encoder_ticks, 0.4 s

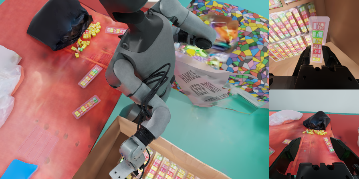R joints 47 -15 13 -46 5 -1 6, 163 -137 190, 93 17 -31, 17 -98 -3, 82. L joints 48 9 72 -6 -39 82 -32, -160 316 83, 13 1 -99, 95 -27 12, 29. Camera -244 418 1047, 23 -35 -91, -84 -54 0
2581,1876,2197,1528,2102,2032,2111,82,2598,2151,2868,1984,1610,2984,1688,29

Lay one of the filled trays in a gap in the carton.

2581,1876,2197,1528,2102,2032,2111,82,2603,2137,2866,2000,1587,2970,1718,16
